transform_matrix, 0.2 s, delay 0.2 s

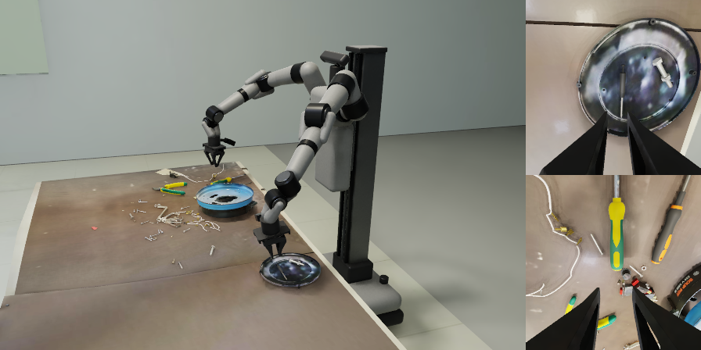R 400 -367 109, 2 0 -100, -34 94 -1, 33. L 424 456 75, -18 -8 -98, -98 5 18, 21. Camera 923 1697 825, -33 -88 -34, -94 35 0
right matrix: -0.942 -0.336 0.016 0.400 -0.337 0.942 -0.004 -0.367 -0.014 -0.009 -1.000 0.109; gripper: 0.033
left matrix: -0.034 -0.982 -0.183 0.424 -0.996 0.050 -0.079 0.456 0.087 0.180 -0.980 0.075; gripper: 0.021

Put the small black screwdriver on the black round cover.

right matrix: -0.941 -0.337 0.017 0.400 -0.337 0.942 -0.004 -0.367 -0.015 -0.009 -1.000 0.109; gripper: 0.035
left matrix: -0.027 -0.984 -0.178 0.425 -0.996 0.041 -0.075 0.463 0.081 0.176 -0.981 0.077; gripper: 0.023
